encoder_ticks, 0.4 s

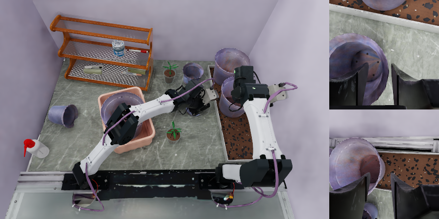R joints 0 74 79 -69 52 77, 267 -420 263, 26 -79 -56, -95 -12 -27, 36. L joints -56 140 122 -23 12 17, 343 -228 86, 26 -73 -63, -96 -27 -9, 39. Camera -179 -3 950, 51 -4 -86, -1 -100 4
2043,2890,2952,1258,2637,2921,36,1411,3636,3434,1788,2179,2241,39

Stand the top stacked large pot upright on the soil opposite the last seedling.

2166,2882,2970,1217,2637,2921,42,1433,3513,3423,1689,2171,2252,40
